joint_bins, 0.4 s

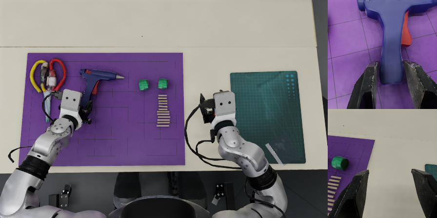R joints -21 -46 5 -35 81 52 -44, 323 -147 118, 85 15 -50, 17 -99 0, 48. L joints -30 71 -38 -2 -77 28 7, 328 222 22, 68 -19 -71, -25 -97 2, 29. Camera 149 1 864, 18 -2 -98, -1 -100 2

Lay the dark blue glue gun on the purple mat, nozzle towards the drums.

128 128 128 128 127 127 128 154 129 128 128 126 128 126 131 156
